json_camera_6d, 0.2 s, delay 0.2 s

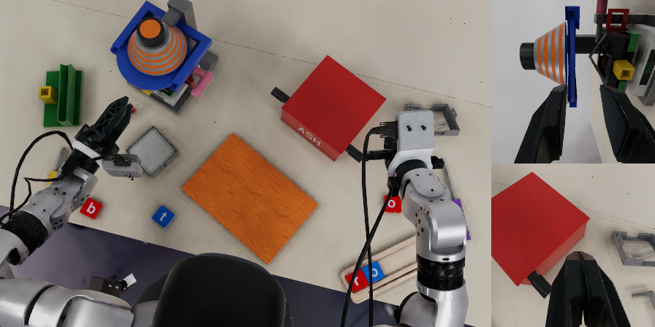R 232 -49 821, -7 -61 79, 100 -8 2, 0. L -199 -95 845, 53 -82 23, -2 26 97, 28. Camera 911, 0 -23 -97
{"right": {"position": [0.232, -0.049, 0.821], "rotation": [-0.053, -0.790, -0.610, 0.996, -0.084, 0.022], "gripper": 0.000}, "left": {"position": [-0.199, -0.095, 0.845], "rotation": [0.847, 0.518, -0.121, -0.019, 0.257, 0.966], "gripper": 0.028}}

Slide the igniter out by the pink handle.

{"right": {"position": [0.232, -0.049, 0.821], "rotation": [-0.053, -0.790, -0.610, 0.996, -0.084, 0.022], "gripper": 0.000}, "left": {"position": [-0.143, -0.086, 0.857], "rotation": [0.896, 0.429, -0.113, -0.043, 0.338, 0.940], "gripper": 0.029}}
